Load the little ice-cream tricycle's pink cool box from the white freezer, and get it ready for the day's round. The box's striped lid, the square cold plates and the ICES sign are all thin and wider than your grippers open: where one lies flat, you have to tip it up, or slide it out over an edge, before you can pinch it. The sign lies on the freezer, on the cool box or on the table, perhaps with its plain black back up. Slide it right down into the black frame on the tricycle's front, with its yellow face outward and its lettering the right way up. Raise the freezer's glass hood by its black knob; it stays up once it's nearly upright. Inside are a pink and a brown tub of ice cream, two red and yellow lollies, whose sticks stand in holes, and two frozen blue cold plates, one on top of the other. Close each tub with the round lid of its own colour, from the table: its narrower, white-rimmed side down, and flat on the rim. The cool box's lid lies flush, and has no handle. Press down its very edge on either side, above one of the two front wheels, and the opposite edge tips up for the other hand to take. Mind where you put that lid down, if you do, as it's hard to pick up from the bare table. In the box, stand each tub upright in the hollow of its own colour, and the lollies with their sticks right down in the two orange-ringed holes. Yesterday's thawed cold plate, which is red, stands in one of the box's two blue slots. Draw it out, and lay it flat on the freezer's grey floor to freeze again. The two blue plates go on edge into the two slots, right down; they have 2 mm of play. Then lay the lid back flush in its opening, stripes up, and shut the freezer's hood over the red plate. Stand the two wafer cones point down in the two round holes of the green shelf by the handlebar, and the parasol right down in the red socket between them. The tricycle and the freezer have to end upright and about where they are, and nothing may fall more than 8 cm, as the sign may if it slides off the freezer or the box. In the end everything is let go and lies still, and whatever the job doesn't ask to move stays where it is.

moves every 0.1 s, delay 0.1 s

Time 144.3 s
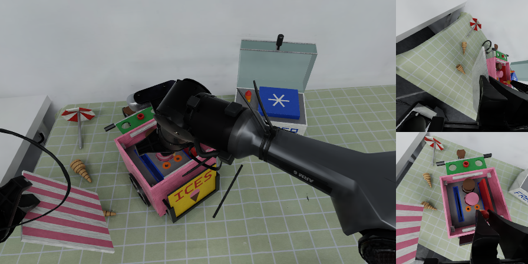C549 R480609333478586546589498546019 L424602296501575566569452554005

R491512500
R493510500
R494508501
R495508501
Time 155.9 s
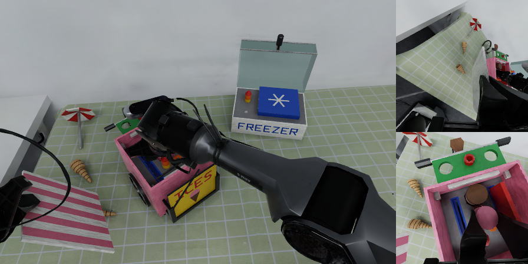C549 R473625342484587547594498535040 L424602296501575566569452554005

R501501500500500500510
R500499501500499500505
R498494503
R498494502
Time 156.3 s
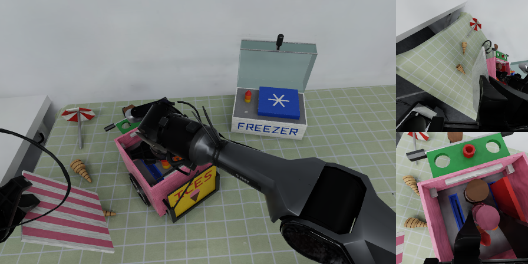C549 R474627341486588545594497535050 L424602296501575566569452554005

R497494502
R498488498
R500480493
R502475490
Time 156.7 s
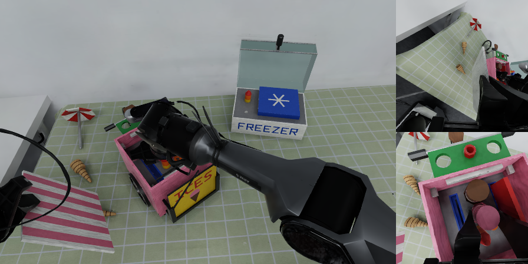C549 R474627341486588545593497535050 L424602296501575566569452554005

R503471488
R502478490
R501487493
R501493496
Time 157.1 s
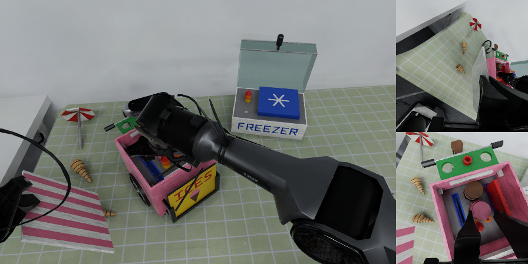C549 R475620339485588546593497535050 L424602296501575566569452554005

R501495497
R500494497
R500495497
R499496498
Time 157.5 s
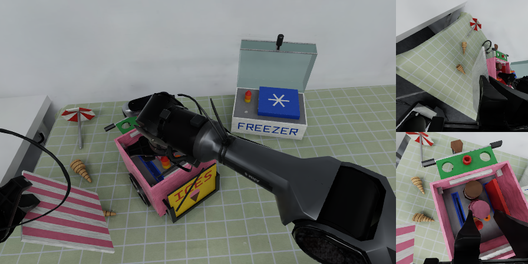C549 R475620339486588545593497535050 L424602296501575566569452554005

R499497499
hold
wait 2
R512484511502501501495
R525468521503501501495
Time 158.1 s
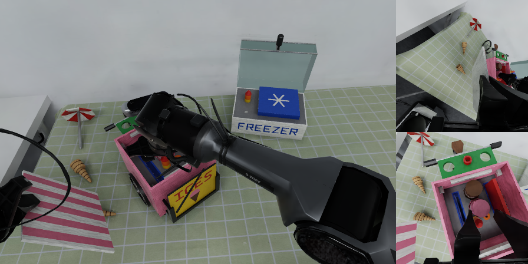C549 R475619338485588546593497536049 L424602296501575566569452554005

R532466528504501501493
R537471533503502500493
R534480532503502500493
R532490532502501500493
